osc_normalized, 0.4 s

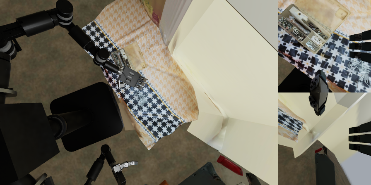R 344 -468 196, 92 0 -39, -1 100 -3, 114, tips -112 -40 144, -161 -174 131, -136 -196 131, -109 -214 123. L 484 112 70, -30 29 -91, 94 -10 -34, 114, tips -113 42 144, -160 173 129, -133 192 126, -106 210 119. Camera 519 -35 1200, 2 4 -100, 93 -37 0

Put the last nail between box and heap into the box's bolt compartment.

[0.000, 0.000, 0.000, 0.000, 0.000, 0.000, -1.00, 0.000, 0.000, 0.000, 0.000, 0.000, 0.000, 0.000, 0.000, 0.000, 0.000, 0.000, 0.000, -0.051, 0.073, -0.102, 0.000, 0.000, 0.000, -1.00, 0.000, 0.000, 0.000, 0.000, 0.000, 0.000, 0.000, 0.000, 0.000, 0.000, 0.000, 0.000]
